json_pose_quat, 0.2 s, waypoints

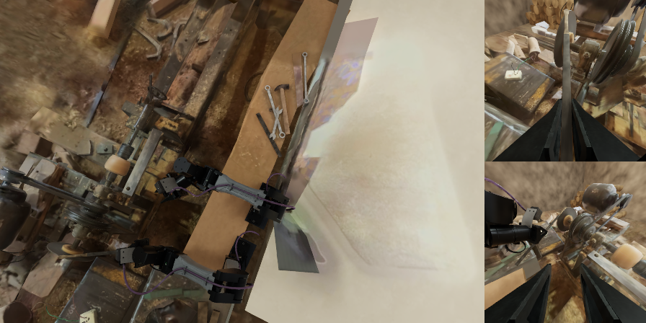R 378 2 331, 53 81 -26, 84 -55 0, 40. L 422 267 238, 80 40 -44, 47 -88 4, 13. Camera 80 -99 1344, 7 -15 -99, -90 -43 0
{"right": {"position": [0.378, 0.002, 0.331], "rotation": [0.291, -0.699, -0.376, -0.535], "gripper": 0.040}, "left": {"position": [0.422, 0.267, 0.238], "rotation": [0.111, -0.822, -0.216, -0.515], "gripper": 0.013}}

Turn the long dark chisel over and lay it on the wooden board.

{"right": {"rotation": [0.291, -0.699, -0.376, -0.534]}, "left": {"position": [0.421, 0.267, 0.239], "rotation": [0.111, -0.826, -0.216, -0.510], "gripper": 0.000}}
